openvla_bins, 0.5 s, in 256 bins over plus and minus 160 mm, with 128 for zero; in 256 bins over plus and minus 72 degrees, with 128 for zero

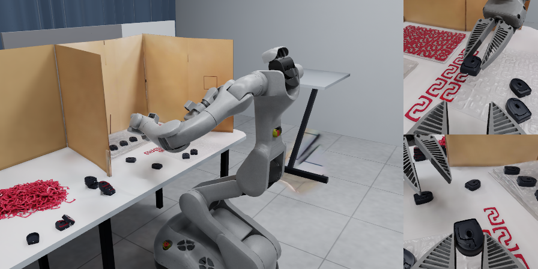R -150 8 2107, -66 70 -26, -59 -28 76, 37. L -208 34 1974, 24 24 94, 95 13 -27, 55. Base. Camera 818, 0 -94 -34

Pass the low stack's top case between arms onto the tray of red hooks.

90 106 224 128 168 142 70 91 146 120 127 76 108 119 128 128 128
